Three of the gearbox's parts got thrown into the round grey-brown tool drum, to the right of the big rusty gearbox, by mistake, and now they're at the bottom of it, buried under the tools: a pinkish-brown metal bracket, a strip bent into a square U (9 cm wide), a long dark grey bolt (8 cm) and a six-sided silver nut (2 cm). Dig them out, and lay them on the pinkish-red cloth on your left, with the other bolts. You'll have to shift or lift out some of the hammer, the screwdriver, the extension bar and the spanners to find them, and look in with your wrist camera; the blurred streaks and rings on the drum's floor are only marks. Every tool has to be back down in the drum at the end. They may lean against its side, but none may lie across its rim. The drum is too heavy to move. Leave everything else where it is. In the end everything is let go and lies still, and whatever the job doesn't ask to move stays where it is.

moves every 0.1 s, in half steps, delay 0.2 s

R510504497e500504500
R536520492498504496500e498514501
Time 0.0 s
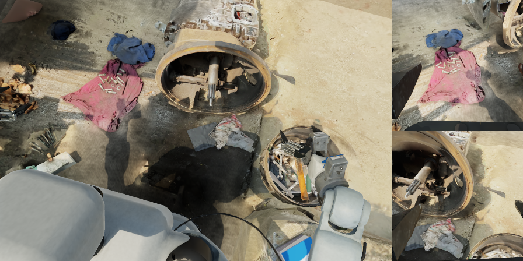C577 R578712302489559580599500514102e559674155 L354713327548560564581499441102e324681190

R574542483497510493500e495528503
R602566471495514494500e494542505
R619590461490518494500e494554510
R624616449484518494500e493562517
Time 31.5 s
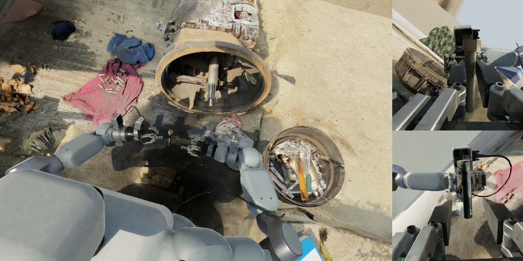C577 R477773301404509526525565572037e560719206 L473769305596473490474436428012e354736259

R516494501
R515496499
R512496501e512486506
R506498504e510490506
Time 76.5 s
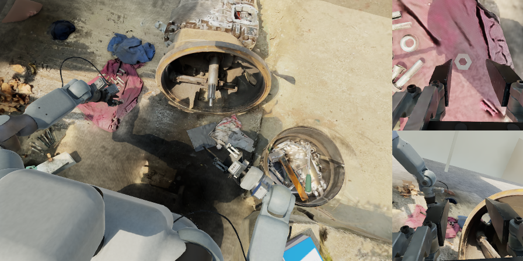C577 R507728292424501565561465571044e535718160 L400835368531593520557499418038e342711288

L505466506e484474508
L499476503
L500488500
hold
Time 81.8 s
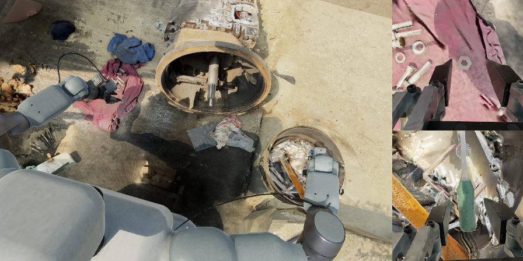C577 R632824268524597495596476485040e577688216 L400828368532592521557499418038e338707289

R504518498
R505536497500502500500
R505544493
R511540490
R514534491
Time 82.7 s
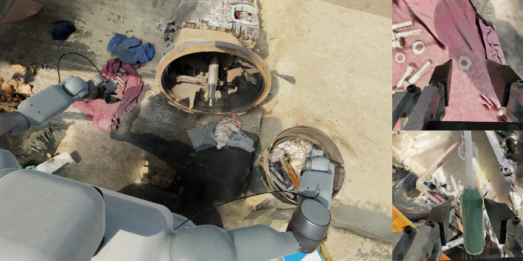C577 R634835268523597496596476483040e573696224 L400828368532592521557499418038e338707289

R503508496
R502506495
R500504496
R499504498500502500460
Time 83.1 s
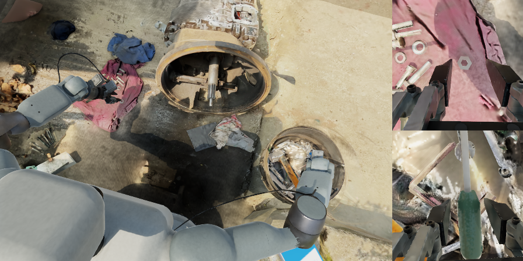C577 R635836268524597495596476483040e572698226 L400828368532592521557499418038e338707289

R497504499500502500460
R497502499500500500472e502494508
R497502499500500500475e502494508
R497502499498498501475
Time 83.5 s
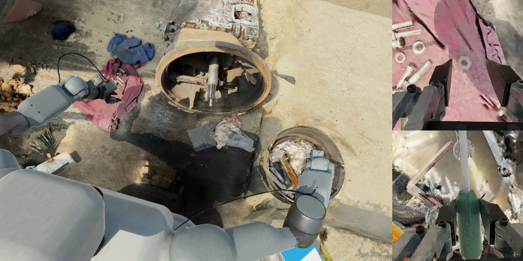C577 R636837268524597495595475482026e572698227 L400828368532592521557499418038e338707289

R497502499500500500475
R502480504502494499490
R504458509501486497490
R510462522504476494490
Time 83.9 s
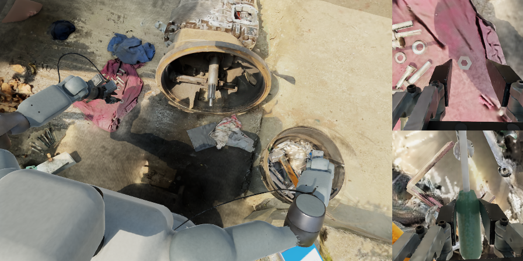C577 R635837268524597495596475484026e572697227 L400828368532592521557499418038e338707289

R508482530505470493490
R504498527505468491490
R512496525505468491490
R515496522505466491490
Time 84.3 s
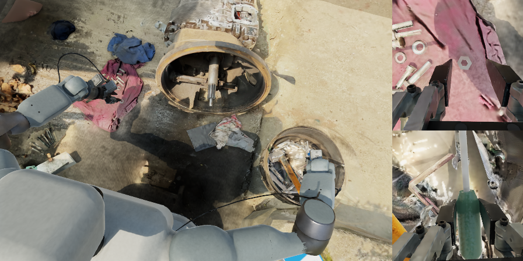C577 R637831272529596502596471501026e575692223 L400828368532592521557499418038e338707289

R515496522505468491490
R515498522505468491490
R516498524505468491490
R519498522504468489490
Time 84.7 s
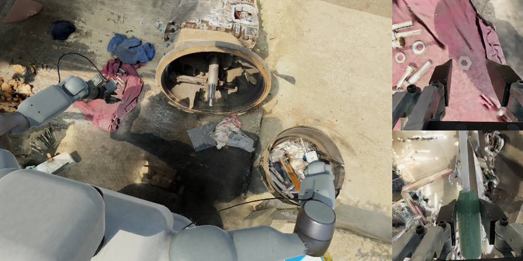C577 R639831277533593514591464523026e576691223 L400828368532592521557499418038e338707289

R519496522504468489490
R518498520504468489490
R520498519504468489490
R518500520504468489490
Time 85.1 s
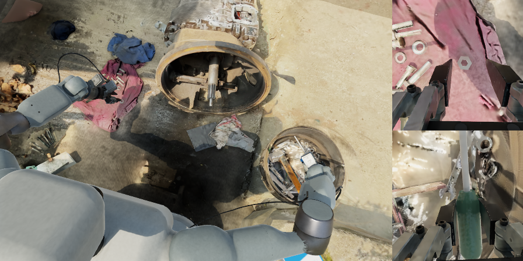C577 R641831283535590525580457543026e575692224 L400828368532592521557499418038e338707289

R519502517504470489490
R518510509504482494490
R516514501501494497490
R514514498500496496490
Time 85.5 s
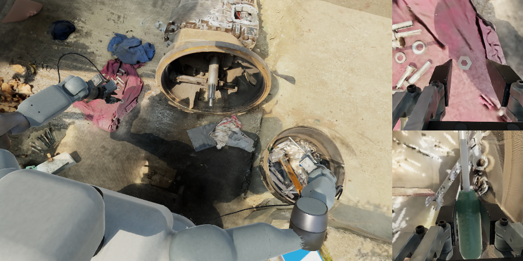C577 R643832288533587536566451558026e574695226 L400828368532592521557499418038e338707289

R513510500
R511508499501498497490
R512502501
R509502500
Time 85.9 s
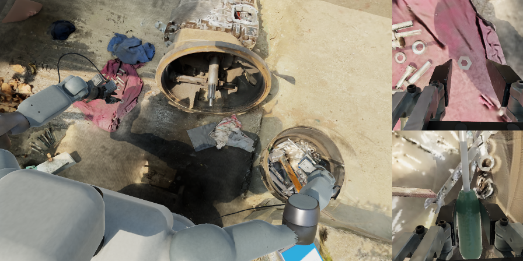C577 R644836288533587537563450560026e571700228 L400828368532592521557499418038e338707289

R507502501
R505502502
R505502502
R505500502500500500514
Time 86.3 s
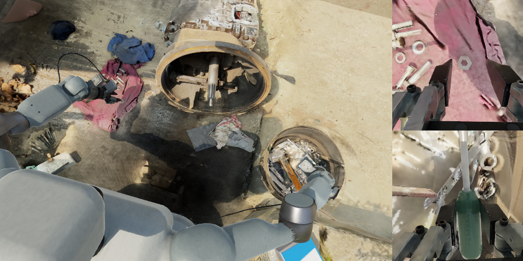C577 R644837288533586538562450560026e569703229 L400828368532592521557499418038e338707289

R505498502500500500512
R505496502500500500510
R504496503
R504496503
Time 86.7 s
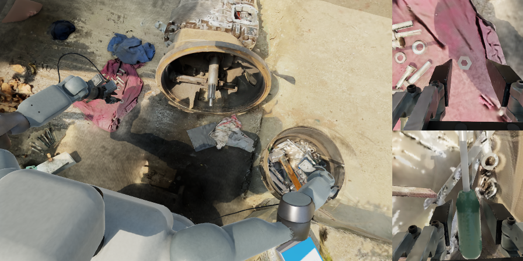C577 R645838288533587537562450560035e568704230 L400828368532592521557499418038e338707289

R504496503
R504496503
hold
hold
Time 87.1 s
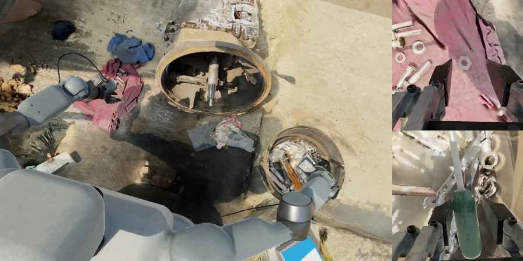C577 R645838288533587537562450560036e568704230 L400828368532592521557499418038e338707289

hold
hold
hold
hold
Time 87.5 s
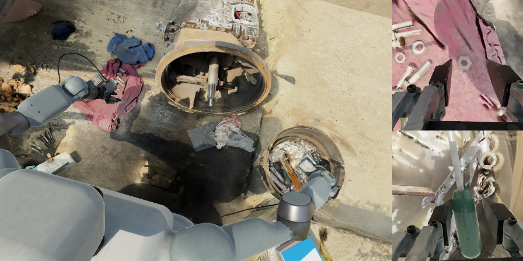C577 R645838288533587537562450560036e568704230 L400828368532592521557499418038e338707289

R488474488501506502500
R475446476502512504500
R467452478504522509500
R451480495508530516500
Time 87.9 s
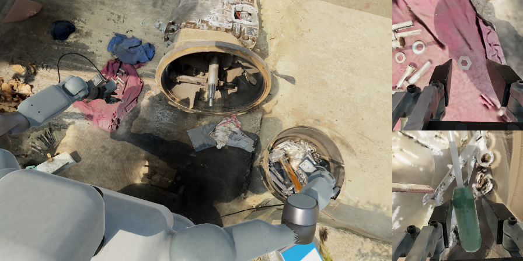C577 R646834286535586536564450558036e571699227 L400828368532592521557499418038e338707289

R455492504510532515500
R476486496508534512500
R480490494506534513500
R478492500508534512500
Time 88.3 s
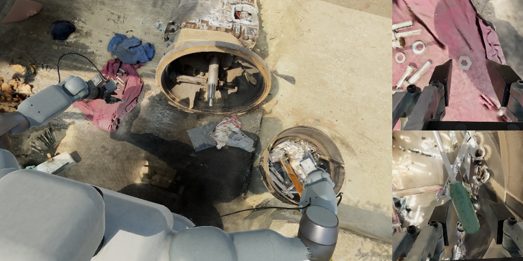C577 R640828283536588532579453539036e577688219 L400828368532592521557499418038e338707289

R481494498508536512500
R481498493506536513500
R484498494505534511495
R485496496505534511495
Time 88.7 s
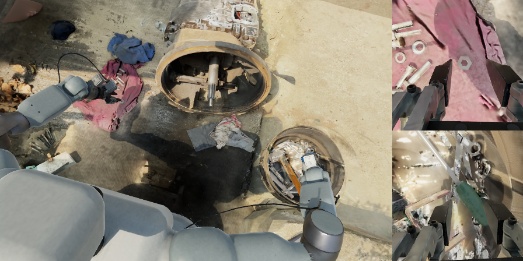C577 R637826282536589527590459514036e578686216 L400828368532592521557499418038e338707289

R484498494506536513495e499506483
R486498493508536512500e498508481
R486498493508536512500
R486498493505534511500
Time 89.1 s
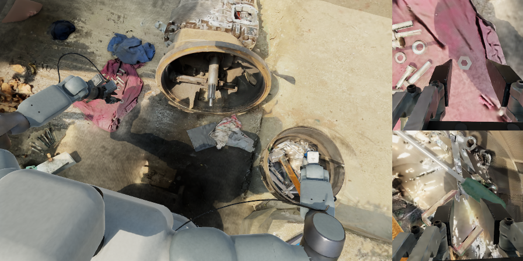C577 R634826281535591522594467488031e578687214 L400828368532592521557499418038e338707289

R487496495505534511500
R486498493506536513500
R487498495505536511500
R488498494505534511500
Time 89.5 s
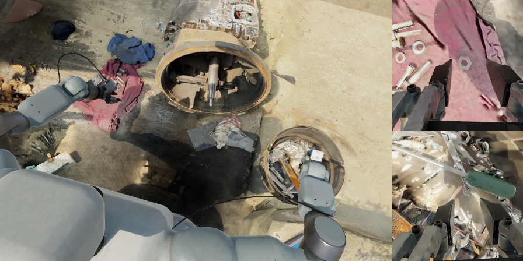C577 R631825281532593518589477462031e578687213 L400828368532592521557499418038e338707289

R485498496506534513495
R486498493505534511495
R486498493505536511495
R486498493506536513500
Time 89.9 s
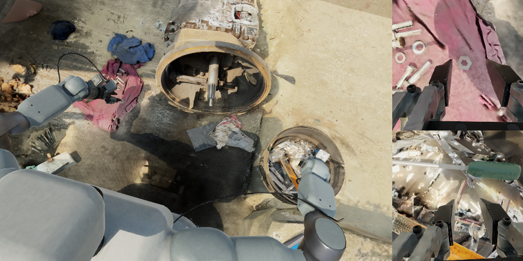C577 R629824280528595514578486438028e577688212 L400828368532592521557499418038e338707289

R488498493505534511500
R489498492505534511500
R490498494504530509500
R495498494503524507500
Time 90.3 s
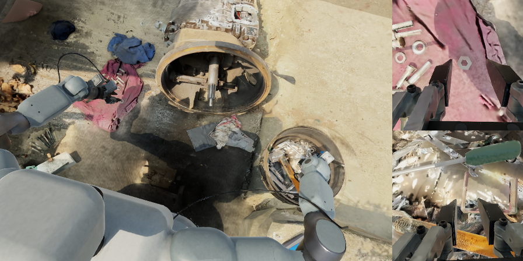C577 R626824279523597512559496420025e577689211 L400828368532592521557499418038e338707289

R497498495502512504500
R502500495
R502500495
R500500496
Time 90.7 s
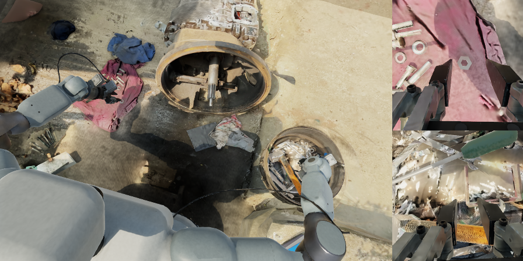C577 R625824279520597511548500412025e577689210 L400828368532592521557499418038e338707289

R500500496
hold
hold
hold
hold
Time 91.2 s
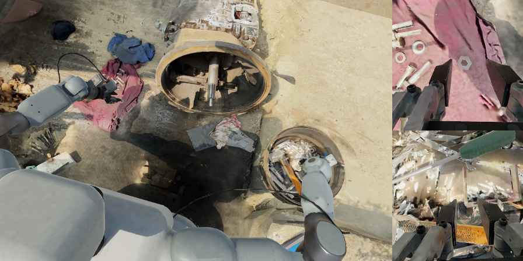C577 R625824278521597511548500412025e577690210 L400828368532592521557499418038e338707289

R505524502
R509548505
R510558502
R517554499
R521546497
R518544500
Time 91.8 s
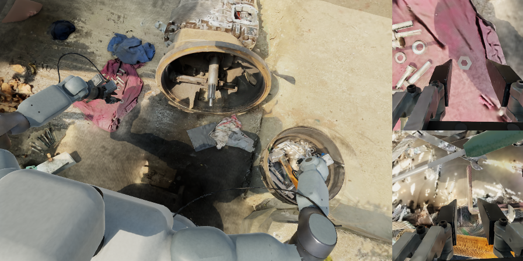C577 R626832280520597512549500413025e574696215 L400828368532592521557499418038e338707289

R515530499
R511516499
R509508500
R504506503
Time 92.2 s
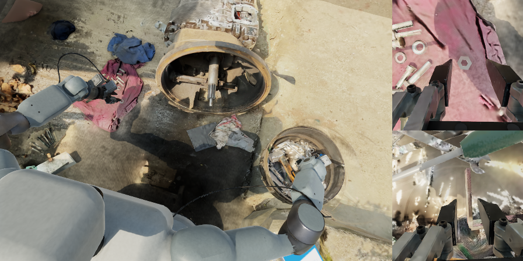C577 R628840280520597511548500412025e571702221 L400828368532592521557499418038e338707289

R502504504
R504502503
R502500504500500500475
R499500503500500500475
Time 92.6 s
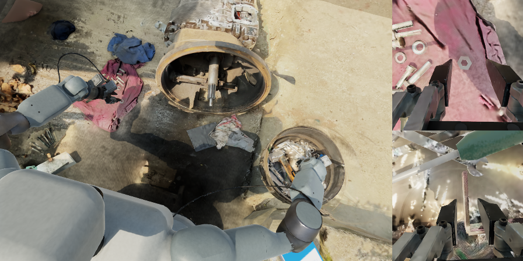C577 R629841280521597511548500412025e570704222 L400828368532592521557499418038e338707289

R501500502500500500485
hold
hold
hold
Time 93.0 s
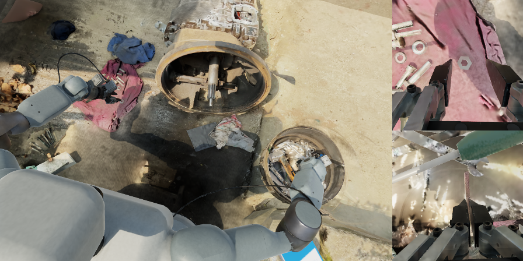C577 R629841280520597511548500412004e570704223 L400828368532592521557499418038e338707289

R505496502502492499496
R509494500502484499496
R513494498500480500496
R514492498499480498496e505486511
R518492496501482497496e507486510
